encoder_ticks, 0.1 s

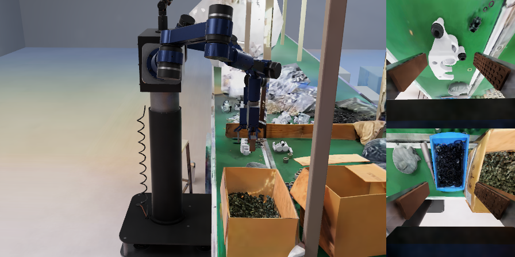R joints -5 21 -113 96 72 56, 344 -336 210, 0 0 -100, 0 -100 0, 75. L joints 20 63 -81 88 -46 31, 368 94 53, -2 -32 -95, 100 -3 -1, 75. Torso joints 89. Base. Camera 167 -1904 860, -4 94 -34, 100 4 0
1992,2285,767,3145,2866,2684,75,2277,2761,1129,3052,1529,2405,75,89,0,0,2048

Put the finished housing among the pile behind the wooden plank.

1992,2285,767,3145,2866,2684,75,2283,2771,1140,3055,1533,2407,75,89,0,0,2048
